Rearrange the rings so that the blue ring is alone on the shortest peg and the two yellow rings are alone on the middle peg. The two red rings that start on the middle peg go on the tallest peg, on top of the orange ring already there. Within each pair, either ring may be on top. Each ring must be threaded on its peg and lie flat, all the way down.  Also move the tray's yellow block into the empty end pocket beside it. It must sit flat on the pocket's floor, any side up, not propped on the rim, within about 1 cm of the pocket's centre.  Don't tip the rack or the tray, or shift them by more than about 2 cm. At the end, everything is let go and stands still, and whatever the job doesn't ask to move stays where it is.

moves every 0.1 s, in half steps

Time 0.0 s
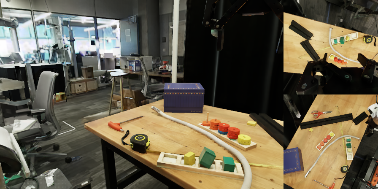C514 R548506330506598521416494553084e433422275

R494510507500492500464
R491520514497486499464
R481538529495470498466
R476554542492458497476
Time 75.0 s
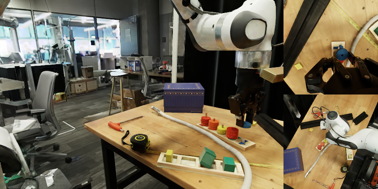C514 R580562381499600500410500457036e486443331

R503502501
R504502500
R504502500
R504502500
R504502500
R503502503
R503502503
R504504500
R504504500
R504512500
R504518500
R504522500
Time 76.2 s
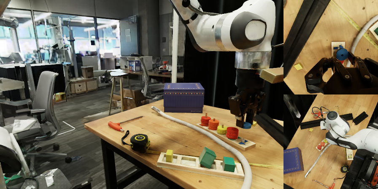C514 R580562381500600500410500457036e486443331

R504526500
R503526501
R503526503
R503526503
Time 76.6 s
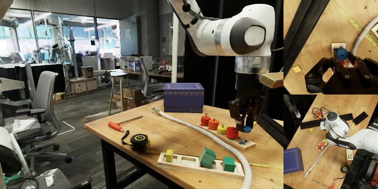C514 R580566381500600500409500458036e487445332

R503526503
R501526504
R501526504
R501526504
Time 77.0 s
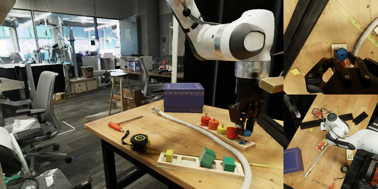C514 R581569381500600499409500458036e488446333

R500526504
R500520504
R500514506
R500508506
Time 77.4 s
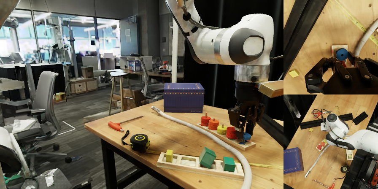C514 R581571381500600499409500458036e488447333

R500506506
R500506506
R500506504
R501508504
R503506501
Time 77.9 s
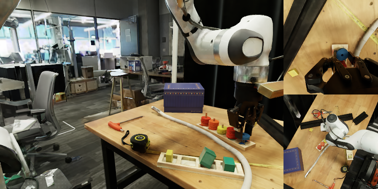C514 R580572381500600500410500457036e488447333

R504506499
R504504499
hold
R503502501
hold
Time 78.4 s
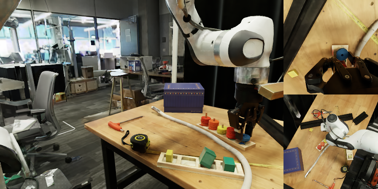C514 R580572381500600500410500457036e489448333

R503504501
R503504501
R503504501
hold
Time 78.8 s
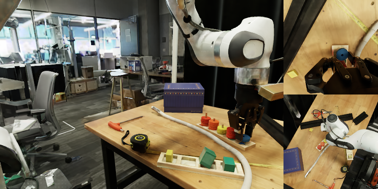C514 R580573381500600500410500457036e489448333

hold
R503502501
hold
R503502501
R501504502
R501504502
R500504500
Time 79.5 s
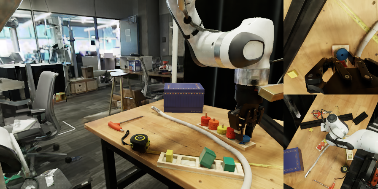C514 R581573381500600500410500457036e489448334

R500504500
R500504500
R500506500
R500504500
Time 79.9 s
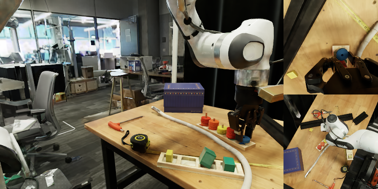C514 R581574381500600500410500457036e490449334

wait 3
R500502500
R500506500
R500508500
R500510500
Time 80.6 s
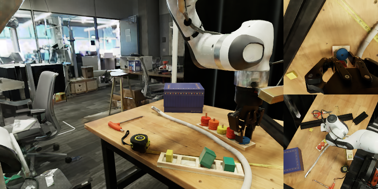C514 R581575381500600500410500457036e490449334

R500508500
R500504500
hold
hold
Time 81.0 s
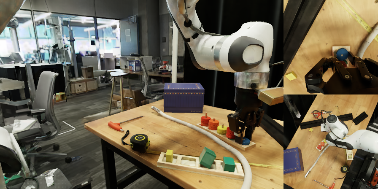C514 R581576381500600500410500457036e490449334

R500500500500500500526
R499500498500500500526
R499500498500500500526
R499500498500500500519
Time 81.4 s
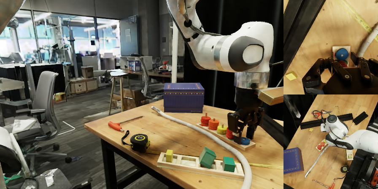C514 R581576381500600500410500457055e490449334

R498500501500500500511
R498500501
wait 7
R499488498
R499476498
R500446500
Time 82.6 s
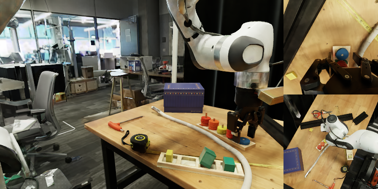C514 R581575382500600501410500457062e490449334

R497416499
R485388512
R475370523
R459382548494500502500
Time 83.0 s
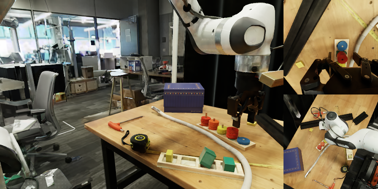C514 R581562386500600504410502456062e487445332

R446402571492502501500
R436428589492502501500
R435446596489504500500
R440456592489504500500
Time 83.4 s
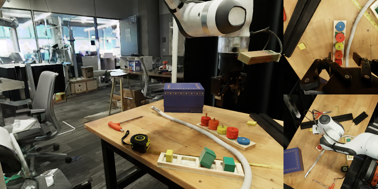C514 R573551399500600504410501456062e482442333

R447460585491504499500
R464468561491504499500
R479476540491504499500
R495488515491506499500
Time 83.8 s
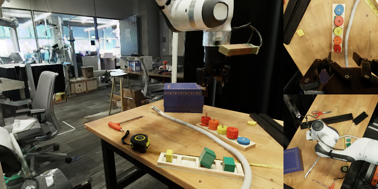C514 R565546412499600504411501455062e479442336

R504496499491506499500
R507500491489506500500
R505500490489504500500
R506498489491504499500
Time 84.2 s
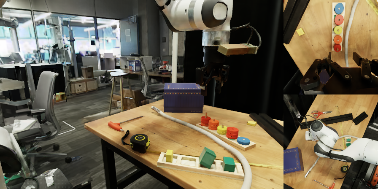C514 R565545414499600504410501456062e479442336

R506496489490504497500
R505496491493504498500
R504498494
hold
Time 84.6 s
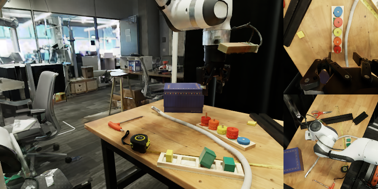C514 R566545412499600500410500457062e479443337

hold
hold
hold
hold
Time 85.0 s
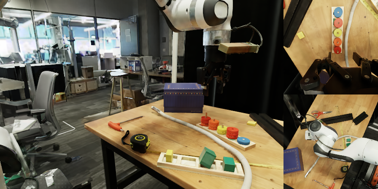C514 R566545412500600500409500458062e479443337

hold
hold
hold
hold
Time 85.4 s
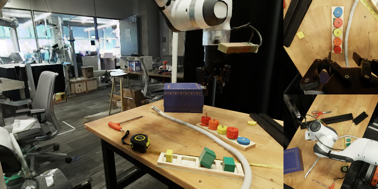C514 R566545412500600500409500458062e479443337

hold
hold
hold
hold
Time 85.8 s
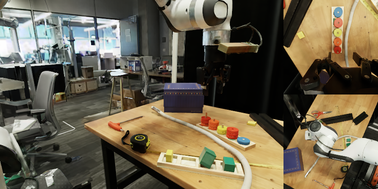C514 R566545412500600500409500458062e479443337

hold
hold
hold
hold
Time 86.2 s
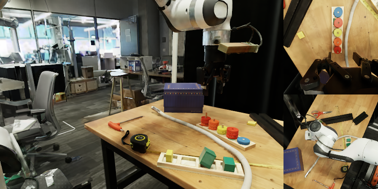C514 R566545412500600500409500458062e479443337

hold
hold
hold
hold
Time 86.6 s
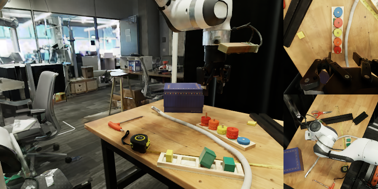C514 R566545412500600500409500458062e479443337

done
